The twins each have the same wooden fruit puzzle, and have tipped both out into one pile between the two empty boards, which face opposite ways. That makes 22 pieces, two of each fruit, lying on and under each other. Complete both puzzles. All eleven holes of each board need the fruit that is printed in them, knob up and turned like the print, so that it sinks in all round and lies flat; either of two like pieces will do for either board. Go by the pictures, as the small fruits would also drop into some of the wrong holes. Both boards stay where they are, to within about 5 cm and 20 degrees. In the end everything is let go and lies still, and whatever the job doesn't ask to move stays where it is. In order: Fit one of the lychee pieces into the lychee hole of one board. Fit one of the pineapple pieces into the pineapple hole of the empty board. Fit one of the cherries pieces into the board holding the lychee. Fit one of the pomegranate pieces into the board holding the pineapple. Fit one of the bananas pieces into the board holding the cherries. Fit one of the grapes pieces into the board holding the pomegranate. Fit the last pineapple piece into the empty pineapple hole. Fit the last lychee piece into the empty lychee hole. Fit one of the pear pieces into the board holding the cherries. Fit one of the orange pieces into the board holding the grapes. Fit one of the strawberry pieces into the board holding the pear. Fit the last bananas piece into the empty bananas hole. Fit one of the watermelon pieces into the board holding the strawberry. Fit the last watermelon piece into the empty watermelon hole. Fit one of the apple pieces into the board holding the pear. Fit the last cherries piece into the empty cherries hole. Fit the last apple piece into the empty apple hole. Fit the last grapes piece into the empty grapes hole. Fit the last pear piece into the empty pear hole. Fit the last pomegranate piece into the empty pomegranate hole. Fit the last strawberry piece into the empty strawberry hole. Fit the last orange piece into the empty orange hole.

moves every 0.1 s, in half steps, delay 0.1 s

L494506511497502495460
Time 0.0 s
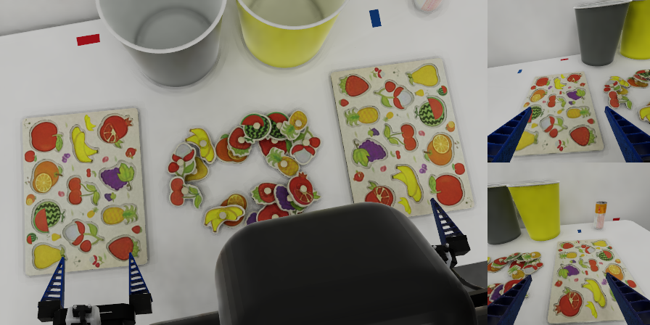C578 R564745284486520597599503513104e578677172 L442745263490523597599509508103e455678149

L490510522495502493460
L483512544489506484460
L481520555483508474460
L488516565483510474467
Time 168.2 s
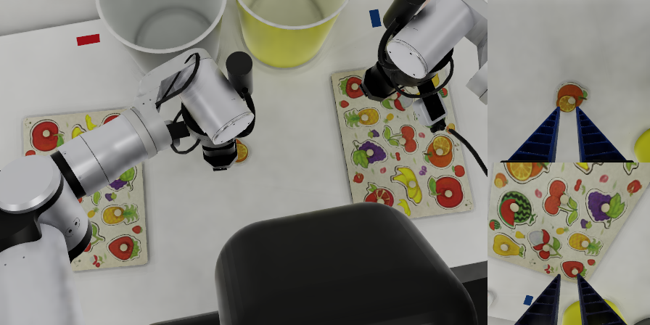C578 R560761337500600500416500446024e605680283 L491768312499600499487501599024e441681271

R509482494 L511512504500478500500
R507482493 L507512503500478500500
R507482495 L506510503500478500500
R505482497 L506510501500480500500
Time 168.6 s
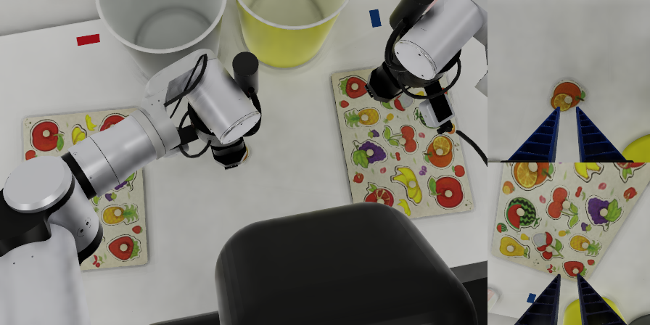C578 R562758335500600500416500446024e607678282 L493770314499600499470500595024e444683271

R505484497 L506510501500482500500
R504486499 L504508501500486500500
R504486499 L502506500500492500500
R502486500 L502508500500494500500
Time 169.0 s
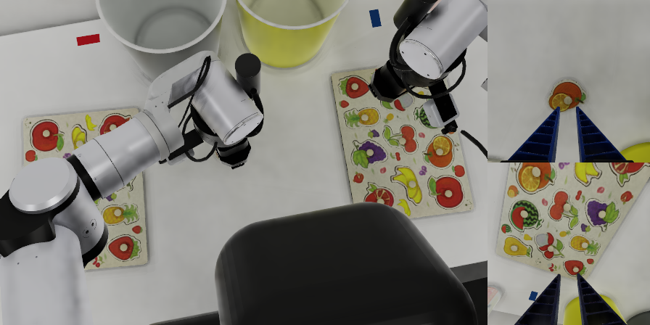C578 R563755335500600500416500446024e608677282 L494771314499600499459500591024e445684271

R500484500 L504510501
R500488500 L502506500
R500492502
R500496502
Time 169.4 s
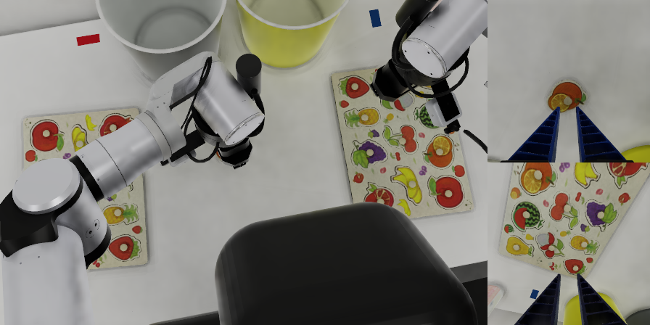C578 R563753334500600500416500446024e609676282 L494772314499600499457500590024e446684271

hold
R500496502
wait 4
L500506500
L502512498502500498500
L502514498
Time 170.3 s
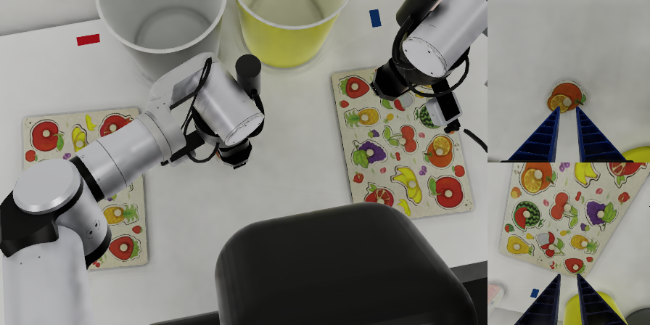C578 R563753334500600500416500446024e609676282 L494773314499600500457500590024e446685271

L500510498
L500510500
L500512498
L500512498
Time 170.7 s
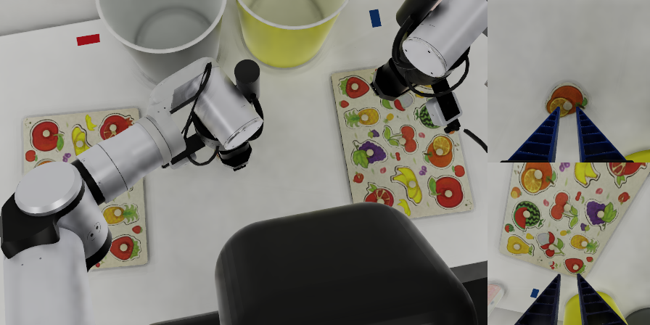C578 R563753334500600500416500446024e609676282 L494776314500600500457500590024e446686270

L500508500
hold
hold
hold
